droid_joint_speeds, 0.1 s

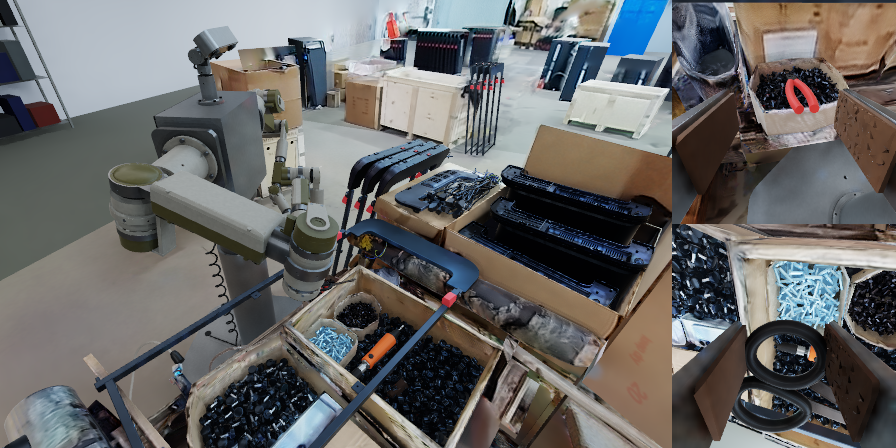R joints -14 74 -117 -101 -112 135, 294 -195 340, 2 -33 -94, 56 78 -27, 42. L joints 85 33 -115 82 34 -110, 211 131 198, 59 -67 -46, -74 -67 3, 60. Camera 417 -862 1002, -8 82 -56, 100 10 0

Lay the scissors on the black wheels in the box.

[0.05, 0.03, 0.04, -0.10, -0.10, -0.09, 1.00, 0.00, 0.00, 0.00, 0.00, 0.00, 0.00, 0.31]
